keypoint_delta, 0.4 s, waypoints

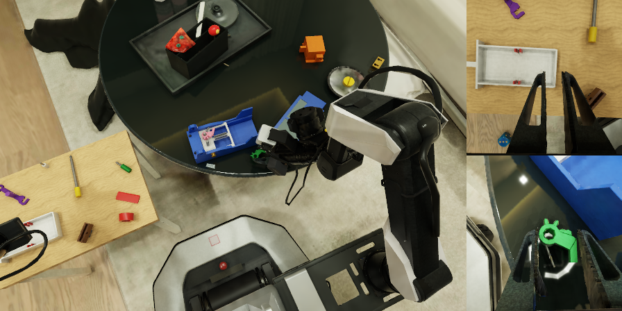R 71 709 261, -71 67 21, 30 2 95, 31. L -449 588 62, -26 81 52, 90 1 44, 15. Camera 742, 0 94 34, 100 0 0

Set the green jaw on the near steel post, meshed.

R437424476514501561525498531 L500500500496500498504500502
